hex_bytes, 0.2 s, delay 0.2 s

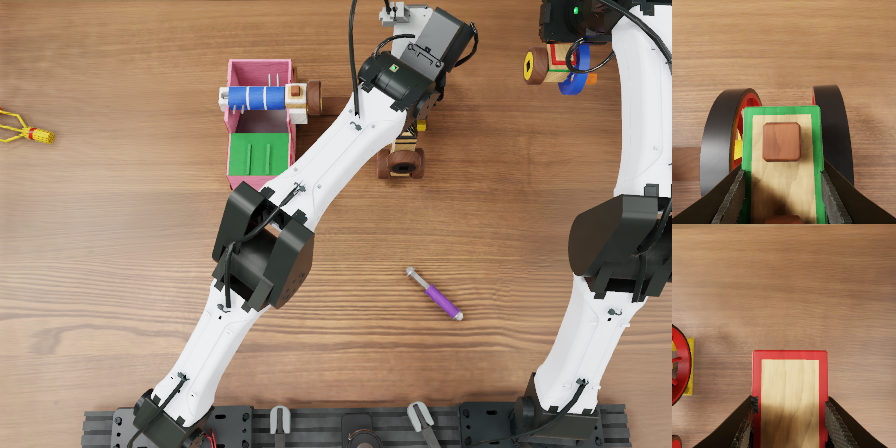R 306 658 512, 0 86 50, 100 1 -2, 31. L 100 758 510, 3 73 68, 100 -3 -1, 31. Camera 905, -1 95 32, 100 1 0

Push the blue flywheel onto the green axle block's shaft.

800800800800800800FFF83C82B79F7FC7FC815FFF
